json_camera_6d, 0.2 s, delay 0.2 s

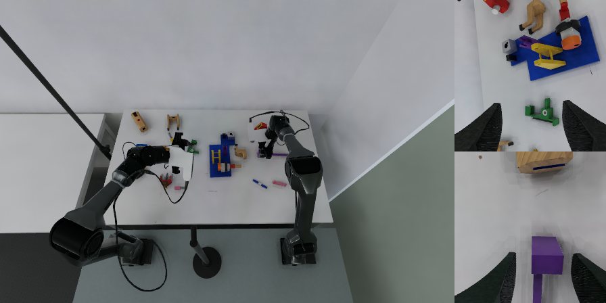R 163 -1 1085, -18 50 84, -3 -86 51, 48. L -142 0 872, 47 -8 88, -11 98 15, 53. Camera 980, 1 -50 -87
{"right": {"position": [0.163, -0.001, 1.085], "rotation": [-0.983, -0.062, -0.172, -0.034, -0.861, 0.507], "gripper": 0.048}, "left": {"position": [-0.142, 0.000, 0.872], "rotation": [0.875, 0.167, -0.454, -0.110, 0.983, 0.150], "gripper": 0.053}}

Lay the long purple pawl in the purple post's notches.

{"right": {"position": [0.159, 0.007, 1.100], "rotation": [-0.981, -0.055, -0.185, -0.045, -0.867, 0.497], "gripper": 0.049}, "left": {"position": [-0.142, -0.001, 0.872], "rotation": [0.875, 0.168, -0.453, -0.111, 0.982, 0.150], "gripper": 0.053}}
